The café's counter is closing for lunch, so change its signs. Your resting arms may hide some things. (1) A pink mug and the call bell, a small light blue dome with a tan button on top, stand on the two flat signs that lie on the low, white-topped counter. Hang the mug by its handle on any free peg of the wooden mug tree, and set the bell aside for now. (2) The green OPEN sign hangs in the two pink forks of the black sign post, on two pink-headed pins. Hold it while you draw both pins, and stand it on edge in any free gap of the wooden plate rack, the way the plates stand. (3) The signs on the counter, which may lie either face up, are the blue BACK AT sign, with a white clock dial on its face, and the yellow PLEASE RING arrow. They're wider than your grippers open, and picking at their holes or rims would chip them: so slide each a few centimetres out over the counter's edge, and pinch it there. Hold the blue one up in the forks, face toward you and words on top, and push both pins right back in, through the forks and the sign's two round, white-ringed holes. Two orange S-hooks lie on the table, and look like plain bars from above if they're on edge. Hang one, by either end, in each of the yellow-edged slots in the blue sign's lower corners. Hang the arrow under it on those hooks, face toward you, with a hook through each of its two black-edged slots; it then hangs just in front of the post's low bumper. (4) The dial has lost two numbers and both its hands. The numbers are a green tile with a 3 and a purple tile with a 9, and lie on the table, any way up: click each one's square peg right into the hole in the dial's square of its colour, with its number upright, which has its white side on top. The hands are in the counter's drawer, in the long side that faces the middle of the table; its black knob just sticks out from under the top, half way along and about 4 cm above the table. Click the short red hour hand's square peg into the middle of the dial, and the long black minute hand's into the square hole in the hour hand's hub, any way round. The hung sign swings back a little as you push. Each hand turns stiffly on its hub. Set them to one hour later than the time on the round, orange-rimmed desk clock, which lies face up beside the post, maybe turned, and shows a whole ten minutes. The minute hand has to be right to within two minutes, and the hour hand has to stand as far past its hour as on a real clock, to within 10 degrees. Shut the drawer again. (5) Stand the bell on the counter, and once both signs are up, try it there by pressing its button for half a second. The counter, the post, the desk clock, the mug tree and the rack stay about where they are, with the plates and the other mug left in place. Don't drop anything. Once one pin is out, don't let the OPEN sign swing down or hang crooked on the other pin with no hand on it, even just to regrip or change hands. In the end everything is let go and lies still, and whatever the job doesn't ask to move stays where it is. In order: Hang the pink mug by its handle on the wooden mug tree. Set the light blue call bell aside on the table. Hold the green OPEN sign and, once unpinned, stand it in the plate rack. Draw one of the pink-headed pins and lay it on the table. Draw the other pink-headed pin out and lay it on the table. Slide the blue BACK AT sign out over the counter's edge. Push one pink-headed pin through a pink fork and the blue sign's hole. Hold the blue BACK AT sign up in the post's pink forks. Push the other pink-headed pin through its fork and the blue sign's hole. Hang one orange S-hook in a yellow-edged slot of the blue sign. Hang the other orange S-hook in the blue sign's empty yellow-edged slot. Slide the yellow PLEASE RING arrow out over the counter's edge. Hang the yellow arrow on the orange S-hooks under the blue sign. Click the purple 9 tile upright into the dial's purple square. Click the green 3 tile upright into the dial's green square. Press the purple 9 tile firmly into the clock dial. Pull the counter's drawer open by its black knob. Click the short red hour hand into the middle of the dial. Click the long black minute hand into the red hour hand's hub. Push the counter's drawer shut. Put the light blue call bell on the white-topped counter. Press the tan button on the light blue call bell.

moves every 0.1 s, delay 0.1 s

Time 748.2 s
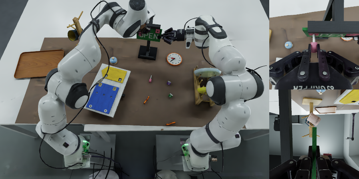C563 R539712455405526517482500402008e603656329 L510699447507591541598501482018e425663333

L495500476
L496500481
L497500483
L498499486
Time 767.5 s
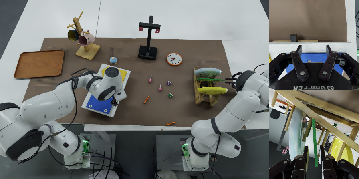C563 R660758394404523518490534407023e645673335 L471762358498600498468498405066e393647284

L494506500
L494506500
L493505499
L494503499
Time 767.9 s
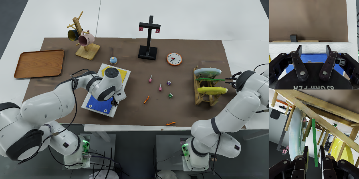C563 R660758394404523518490534407023e645673335 L471764359499600499469499405066e393647284

L496500498
L498497499
L499496499
L499496499
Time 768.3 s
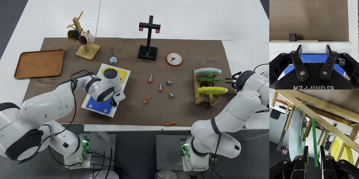C563 R660758394404523518490534407023e645673335 L470765359500600499469499405066e392647284

L499497499
hold
hold
hold
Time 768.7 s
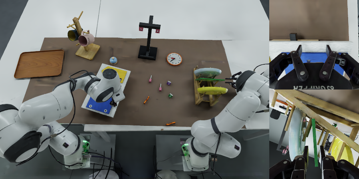C563 R660758394404523518490534407023e645673335 L470763359500600500469500405066e392648283

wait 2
L500504500
L500507500
L500508500
L501509501
L502510502
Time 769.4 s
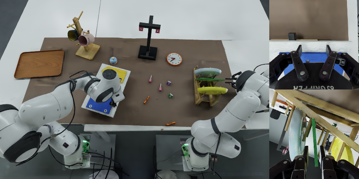C563 R660758394404523518490534407023e645673335 L469765358499600500469499405066e391648283

L503511503
L504512503
L505513503
L505513503
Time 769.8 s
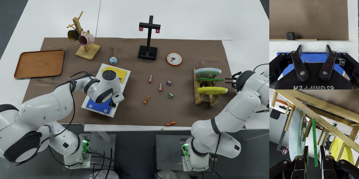C563 R660758394404523518490534407023e645673335 L468766358499600500470500405066e392648283

L506511503
L506509503
L506507504
L506507504
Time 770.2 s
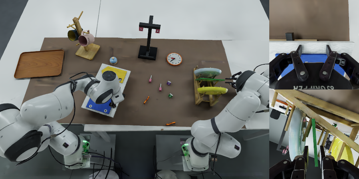C563 R660758394404523518490534407023e645673335 L468767358500600500470500405066e392648283

L500500500
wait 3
L503497502
L507493504
L507491504
L506489504
L505492503
L504495503
L504499502
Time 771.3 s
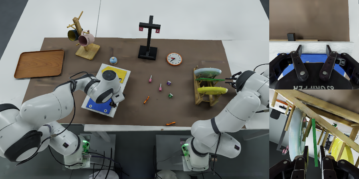C563 R660758394404523518490534407023e645673335 L469766358500600500469500405066e392648283

L503501502
L503502502
L503503502
L503503502
L503503502
L503503502
L503503502
L503503502
L504503502
L504502503
L504501503
L504499503
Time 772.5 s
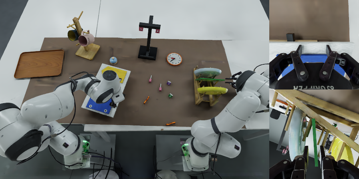C563 R660758394404523518490535407023e645673335 L469767358500600499469499405066e393647284

L503498503
L502498502
hold
hold
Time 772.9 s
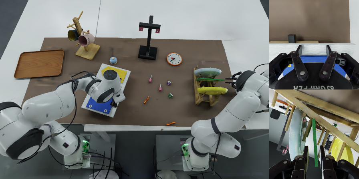C563 R660758394404523518490535407023e645673335 L470767359500600499469499405066e393647285

hold
L498500500
L498500500
L498500500
L498500500
L498500500
L498500500
L498500500
L498500500
L498500500
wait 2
L494500501
L489500502
L485500504
L481500504
L479500504
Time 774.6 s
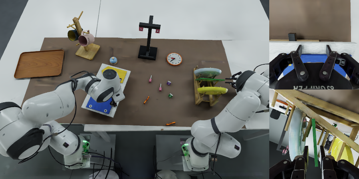C563 R660758394404523518490534407023e645673335 L469767360500600499471499404066e393647285

L478499504
L476499503
L474499503
L473499502
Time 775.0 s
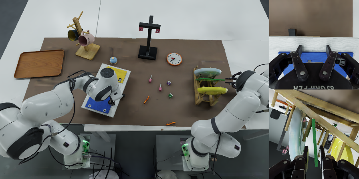C563 R660758394404523518490534407023e645673335 L466767362500600499471499404066e393647284

L473499502
L473499502
L473499502
L473499502
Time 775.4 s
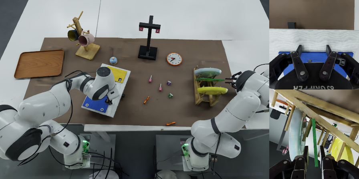C563 R660758394404523518490535407023e645673335 L461767363500600499471499404066e391648283

L473499502
L478499500
L480500499
L481500499
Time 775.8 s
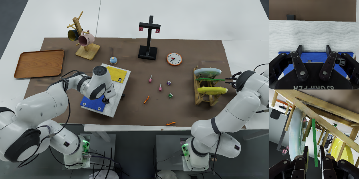C563 R660758394404523518490535407023e645673335 L456767365500600499471499404066e390648281

L481500499
L480500500
L479500500
L479500500
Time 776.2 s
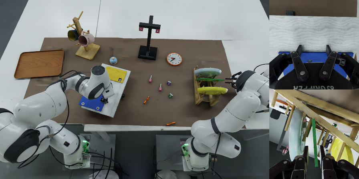C563 R660758394404523518490535407023e645673335 L454767365500600499471499404066e389648281

L481500499
L485500498
L488500497
L489500496
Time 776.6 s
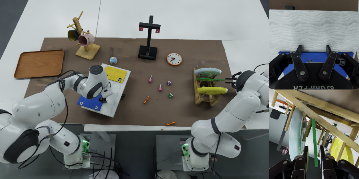C563 R660758394404523518490535407023e645673335 L452767366500600499471499404066e388648280

L490500496
L490500496
L491500496
L492500497
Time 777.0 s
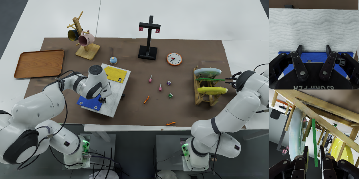C563 R660758394404523518490535407023e645673335 L451767366500600499470499405066e388648279

L494500497
L497500498
hold
hold
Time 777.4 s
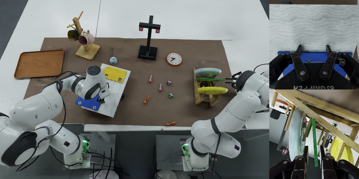C563 R660758394404523518490535407023e645673335 L448767366500600500470500405066e387649278

L502500500
L502500500
L502500500
L502500500
L502500500
L502500500
L502500500
L502500500
L502500500
L502500500
hold
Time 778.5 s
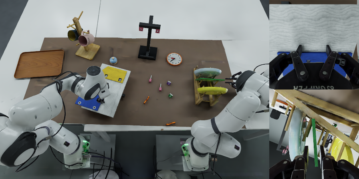C563 R660758394404523518490535407023e645673335 L449767365500600500469500405066e386649278

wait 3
R505490501502497495500 L503486501
R511479502505494491500 L505472500
R512468503507491486500 L496469506496495500500
R511460505509489483500 L488469511493491499500
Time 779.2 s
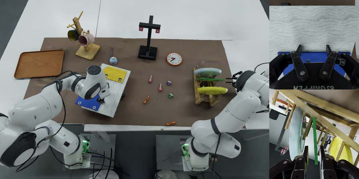C563 R661756394405526517494537407023e644671334 L449765365499600499469498405066e386649277

R501456504510487480500 L474477515488485499500
R491455503511486479500 L464485518484481498500
R477455501512485477514 L460491516481479497500
R467456499513484477514 L461494514480478496500
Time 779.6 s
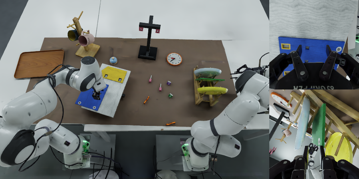C563 R661743396410544508513544411023e637664328 L440758368500599488481488403066e385649278

R453459496513484477513 L463496511479478495464
R443462493513485477500 L465495509479479495464
R435469490513486479500 L465494505479478493467
R430475488512487480500 L464492502478477492482
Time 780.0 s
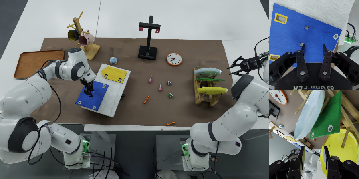C563 R649730397424565500540547422036e623653315 L426757369507595469502469405040e386648284

R427483486511488481500 L463491498478476490500
R427489486510489482500 L462490497478475489500
R427495486509490483500 L465490496480476488500
R428500487509491483500 L468490496481476488500
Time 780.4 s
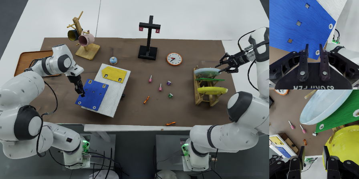C563 R627724396440580498561545435036e612647295 L412755366523585452521448418030e387647290

R430507487509491484500 L473490497483477487500
R432511488508491484500 L475491497483477487500
R434517488508492484500 L476491498483475485500
R436520489508492485500 L476492498483472484500
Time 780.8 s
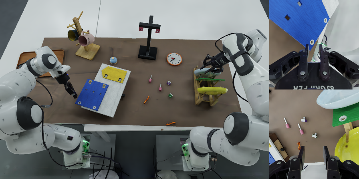C563 R602726394458591501578537449036e605647278 L401752361546569445533429438030e386647296

R438525489507492485500 L477494501482470482500
R440529490507493486500 L478496503482468481500
R442534491507493486500 L482499507483467480500
R444537492507493487500 L485503511484466479500
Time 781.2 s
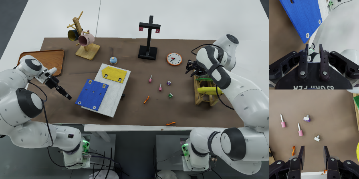C563 R584734392471596504587528460036e601648272 L395750358570552450535415460030e384648302

R448541493506493487500 L491508516486467479500
R450544494506494487500 L496512519488469480500
R454546495505494488500 L502517521491471481500
R456549498505495489500 L507520521493473482500
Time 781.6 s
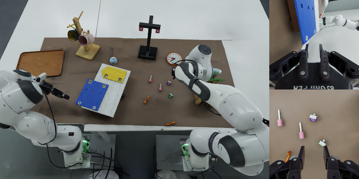C563 R566748390488599512595515471036e598649271 L392751361592527473524404486030e381650313

R461549501503495491500 L510522521495474484500
R466547503501496493500 L512523521496475485500
R468548505500497494500 L512523521497477486500
R468549506500497494500 L513522521498478487500
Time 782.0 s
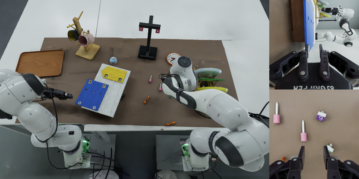C563 R556761388498598518598505479036e595648276 L396757366599512495512401496030e379653323

R470548506500498495500 L514524521498479488500
R473547506500499496500 L516526521499480489500
R482533507 L511520516500486492500
R489520508497502501500 L506514511500491495500
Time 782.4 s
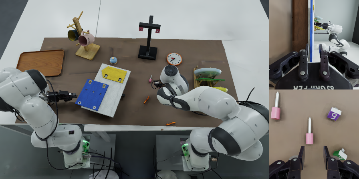C563 R549773388504598521599499484036e593647284 L400762370599503510503400500030e378656330

R494509509497503502500 L500508508501494498500
R496503510498503502500 L497503508501495499500
R496501510498503501500 L497502508502495499500
R496501509498503501500 L497501508502496499500
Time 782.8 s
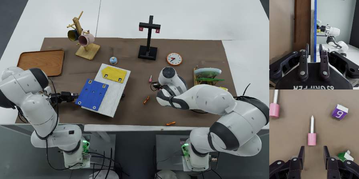C563 R548776388504598521599499485036e592647289 L402764371599500513500400501030e378658333

R496502508497503501500 L499502506501497500500
R496503505497503501500 L500502503
R497503502497502501500 L501503501
R498502500 L501503500
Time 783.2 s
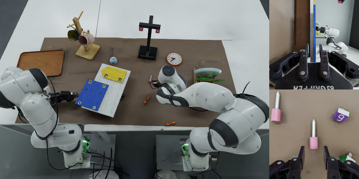C563 R547776390503598519598500482036e592647292 L401764373599500516500400500030e377658333

L501503500
R501499498 L500503500
R502498498 L500503500
R502498498 L500502500
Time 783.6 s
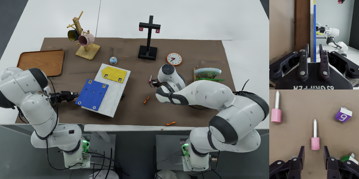C563 R547777390503598518598500482036e592647294 L401764373599500516500400500030e377659333

R502498498
R502498498
R502498498
R502498498
R502498498
R502498498
R502498498
R502498498
R502498498
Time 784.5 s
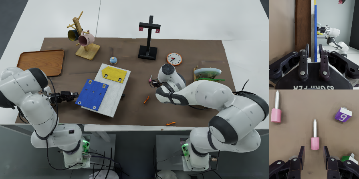C563 R547777390503598518598500482036e592647293 L401764373599500517500400500030e377659334

R501499498
hold
hold
hold
